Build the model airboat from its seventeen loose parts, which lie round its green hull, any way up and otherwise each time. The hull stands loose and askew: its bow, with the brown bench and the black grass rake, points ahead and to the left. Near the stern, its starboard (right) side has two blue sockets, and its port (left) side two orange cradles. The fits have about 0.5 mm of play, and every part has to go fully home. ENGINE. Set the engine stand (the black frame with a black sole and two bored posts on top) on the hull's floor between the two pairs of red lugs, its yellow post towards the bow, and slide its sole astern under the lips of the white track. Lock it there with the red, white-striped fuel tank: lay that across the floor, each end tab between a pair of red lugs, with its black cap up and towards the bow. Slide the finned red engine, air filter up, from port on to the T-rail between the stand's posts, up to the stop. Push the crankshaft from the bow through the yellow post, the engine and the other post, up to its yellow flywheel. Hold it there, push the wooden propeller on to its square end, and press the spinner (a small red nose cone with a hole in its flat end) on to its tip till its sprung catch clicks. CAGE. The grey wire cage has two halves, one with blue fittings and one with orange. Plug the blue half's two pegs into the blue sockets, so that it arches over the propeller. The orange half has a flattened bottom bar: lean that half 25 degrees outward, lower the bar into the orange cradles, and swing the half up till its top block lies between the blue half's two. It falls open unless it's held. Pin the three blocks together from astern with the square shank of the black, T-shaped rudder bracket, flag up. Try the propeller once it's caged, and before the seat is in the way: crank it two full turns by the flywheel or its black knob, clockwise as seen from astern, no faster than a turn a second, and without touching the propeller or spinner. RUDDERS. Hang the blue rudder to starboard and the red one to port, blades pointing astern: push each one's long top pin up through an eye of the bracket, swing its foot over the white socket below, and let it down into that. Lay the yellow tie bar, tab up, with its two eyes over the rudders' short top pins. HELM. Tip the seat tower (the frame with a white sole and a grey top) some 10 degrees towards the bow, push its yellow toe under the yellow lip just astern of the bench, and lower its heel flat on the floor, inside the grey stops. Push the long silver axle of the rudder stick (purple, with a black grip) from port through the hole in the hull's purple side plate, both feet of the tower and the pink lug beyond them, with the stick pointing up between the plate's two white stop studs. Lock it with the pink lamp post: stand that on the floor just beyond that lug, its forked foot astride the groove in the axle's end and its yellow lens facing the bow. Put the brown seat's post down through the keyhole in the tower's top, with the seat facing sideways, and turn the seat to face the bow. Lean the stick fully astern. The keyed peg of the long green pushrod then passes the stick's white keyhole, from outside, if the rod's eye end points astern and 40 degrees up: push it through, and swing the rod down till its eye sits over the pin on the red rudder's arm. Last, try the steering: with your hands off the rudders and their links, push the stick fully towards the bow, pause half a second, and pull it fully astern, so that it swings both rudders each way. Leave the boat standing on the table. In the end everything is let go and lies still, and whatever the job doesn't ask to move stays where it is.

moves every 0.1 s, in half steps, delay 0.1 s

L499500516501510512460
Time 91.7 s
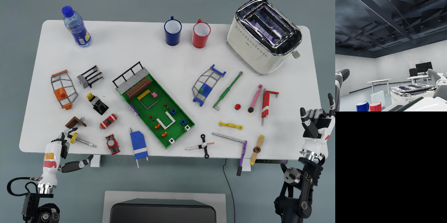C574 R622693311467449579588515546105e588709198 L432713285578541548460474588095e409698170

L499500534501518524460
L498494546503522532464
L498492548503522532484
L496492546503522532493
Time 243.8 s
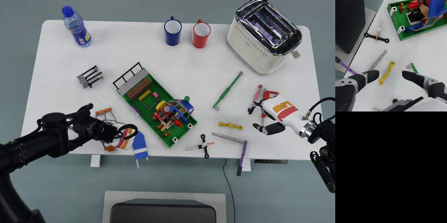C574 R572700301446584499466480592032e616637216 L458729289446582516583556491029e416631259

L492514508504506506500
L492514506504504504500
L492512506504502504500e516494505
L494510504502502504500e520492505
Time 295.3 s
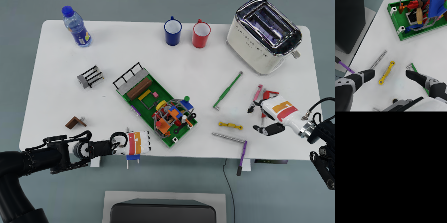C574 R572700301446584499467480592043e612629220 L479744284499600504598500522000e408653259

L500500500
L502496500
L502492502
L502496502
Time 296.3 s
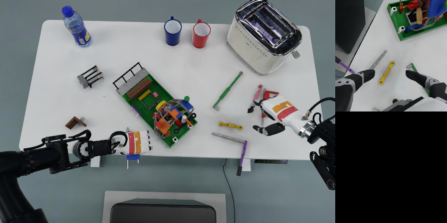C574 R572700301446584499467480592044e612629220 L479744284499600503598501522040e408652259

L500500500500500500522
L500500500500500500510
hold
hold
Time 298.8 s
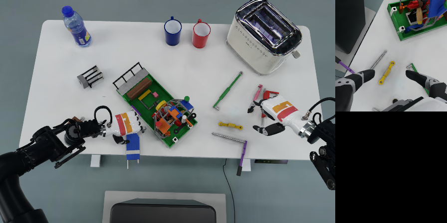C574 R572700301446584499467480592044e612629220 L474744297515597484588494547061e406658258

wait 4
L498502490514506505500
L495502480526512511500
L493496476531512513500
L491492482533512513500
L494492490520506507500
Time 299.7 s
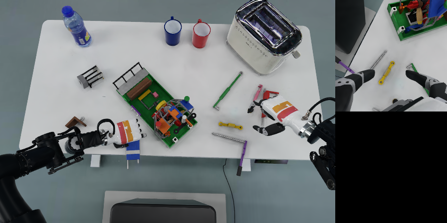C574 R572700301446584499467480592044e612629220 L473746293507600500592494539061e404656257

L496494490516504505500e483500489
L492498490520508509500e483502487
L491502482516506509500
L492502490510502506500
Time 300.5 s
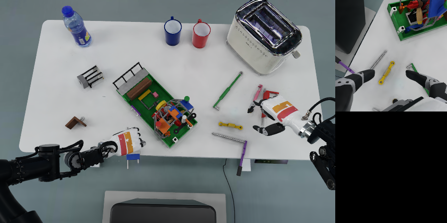C574 R572700301446584499467480592044e612629220 L472745288498597525596495528061e401654255

L494500492508504506500
L496500498
Le506492506
Le506492506
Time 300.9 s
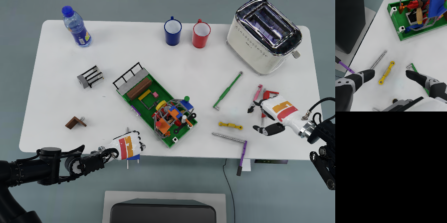C574 R572700301446584499467480592044e612629220 L471745287496596528596497527061e401654254

L502496502
hold
hold
hold
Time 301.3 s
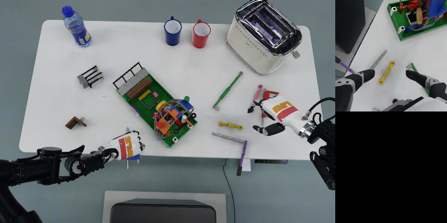C574 R572700301446584499467480592044e612629220 L471745287496596529596496527061e402654255

hold
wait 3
L502512506498500504500
L506526510498500510500
L508532508500500508500
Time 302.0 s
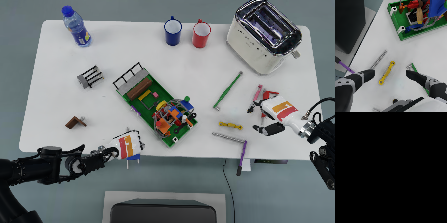C574 R572700301446584499467480592044e612629220 L471747288493596528596499527061e402654256

L508530502
L504522498
L504514498e519500513
L504508498e521494513
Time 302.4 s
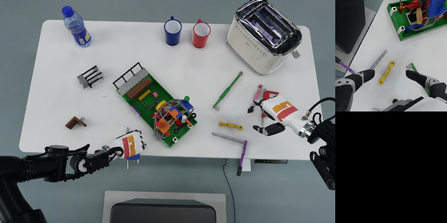C574 R572700301446584499467480592044e612629220 L471752288491596528596501527062e405657258

L508500504
L504500504500502500460
L500502502500500500460
L500502502500500500460
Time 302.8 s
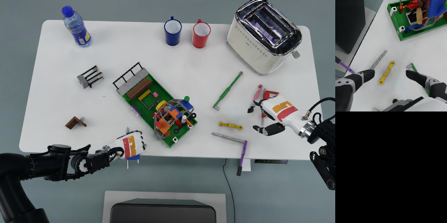C574 R572700301446584499467480592044e612629220 L472752289491596528596501527051e408656259

L500502500500500500460
L500502498500500500460
L500488498
L500474498
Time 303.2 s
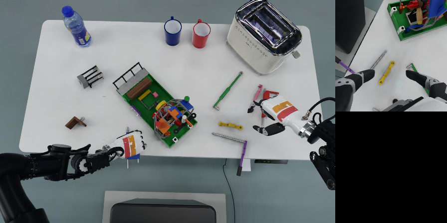C574 R572700301446584499467480592044e612629220 L472752288492596528596501527051e407655259

L498456504
L498446506
L498462506e498466496
L498484506e502482500
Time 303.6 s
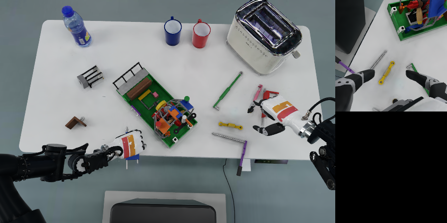C574 R572700301446584499467480592044e612629220 L472744288491596528596501527051e406650258

L500494506
L504496502
L504498502
L502498502
hold
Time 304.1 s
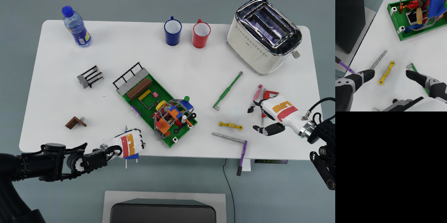C574 R572700301446584499467480592044e612629220 L472744288491596528596501527051e406649258

hold
hold
R464476506508494506478 L507468512501502484490
R426452511515488511478 L513436523503502468490
R418448512515486511491 L505432530505498470490
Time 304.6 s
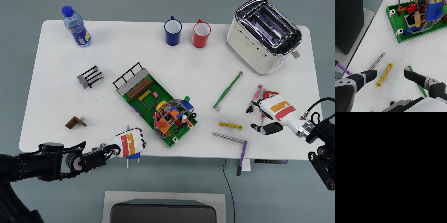C574 R568698301444583501465476591031e612629220 L474739289500596528596493525051e405648257

R428460509512488509500 L501442526503498474490
R436466509510490510500e500508510 L503448522503500476490
R432472507512488509500e499512514 L503450522503500478490e467514471
R432480507512488507500 L505450520503500476490e465522470
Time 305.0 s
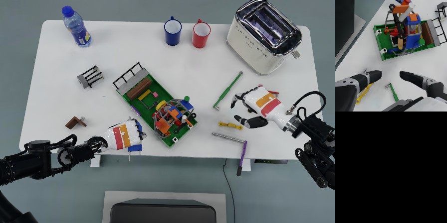C574 R552688304438578504460463584025e610629224 L478724295522592532593470523051e399647252

R432484505510488508500 L493464514499498478490
R428484507512486507500 L495464514499498478490
R426490507512484505500 L503454518501500476490
R426492507512484505500 L505454518501500476490e473540473
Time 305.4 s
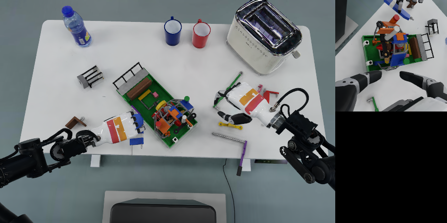C574 R540685305434575505455455577025e608630229 L478715298536588532587456523051e395650249

R428492509514484505500e484522537 L499462516499500476490
R428492509514484503500e484526537 L492476510495498478490
R430492509514484503500 L496476510497498478490
R428494509514482501500 L502470510499500478490
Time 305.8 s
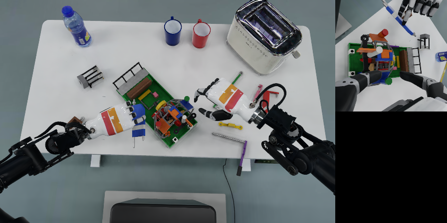C574 R524683307431572505448445565025e603634238 L480701303554577534576438520051e391659244

R426498509516482499500 L502472510497500476490
R428498507516482499500 L506470510497502476490
R428506507516480499500e468538539 L504494502495502488490
R428514509518480499500e468546539 L502510498
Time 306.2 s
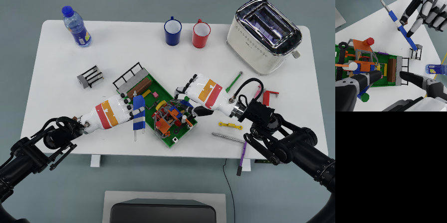C574 R509682309431572504439439550025e596637246 L481694305565568534566428519051e390667241

R436518509514484499500 L500508498
R460514504508490500500 L500506498e499530486
R466508503508492500500 L500506498e499536482
R468510503508490500500 L500520492494498500490
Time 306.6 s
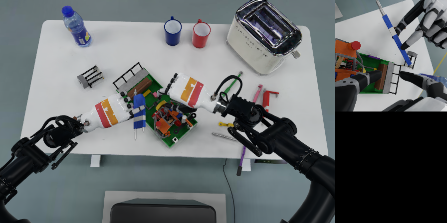C574 R500685311431572504435436541025e590644252 L481694305565568533566428519051e390670241

R468510501508490500500e485534515 L500508498
R474510503506494498500e490534510
R480508505504496500500 Le501532484
R484506503504496500500 Le503536484
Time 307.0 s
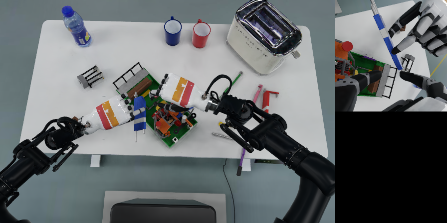C574 R494687311432573504432435534025e587648254 L481693306565568535566428519051e390672239

R486504501504496500500 L500516494
R486502501
R486504503504496500500 L498492504
R488504503504496500500e496524504 L498494502e504526490
